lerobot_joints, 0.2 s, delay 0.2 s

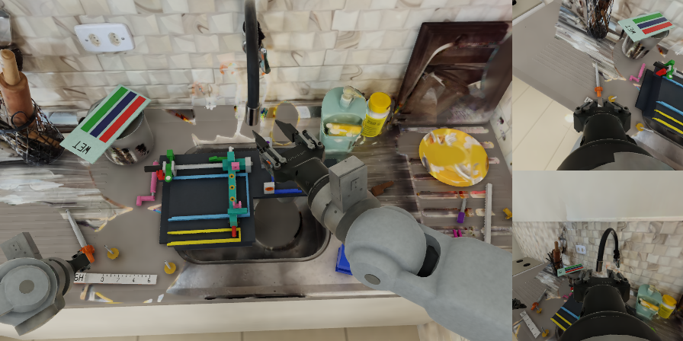R joints -100 -29 80 131 126 -10 31, 519 -95 384, 85 44 -30, 46 -89 -1, 44. L joints -96 -30 148 -135 -166 -5 -52, 384 314 84, 41 11 -90, 48 -87 11, 15. Camera 126 -62 952, 48 -2 -88, -4 -100 0
{"right_j1.pos": -99.7, "right_j2.pos": -28.8, "right_j3.pos": 80.0, "right_j4.pos": 131.1, "right_j5.pos": 125.6, "right_j6.pos": -10.0, "right_j7.pos": 30.6, "right_grip.pos": 43, "left_j1.pos": -96.3, "left_j2.pos": -29.6, "left_j3.pos": 148.3, "left_j4.pos": -135.0, "left_j5.pos": -165.8, "left_j6.pos": -4.6, "left_j7.pos": -51.9, "left_grip.pos": 14}

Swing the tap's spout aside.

{"right_j1.pos": -99.7, "right_j2.pos": -28.8, "right_j3.pos": 80.0, "right_j4.pos": 131.1, "right_j5.pos": 125.6, "right_j6.pos": -10.0, "right_j7.pos": 30.6, "right_grip.pos": 43, "left_j1.pos": -94.9, "left_j2.pos": -24.5, "left_j3.pos": 145.6, "left_j4.pos": -134.6, "left_j5.pos": -165.2, "left_j6.pos": -7.5, "left_j7.pos": -56.1, "left_grip.pos": 14}
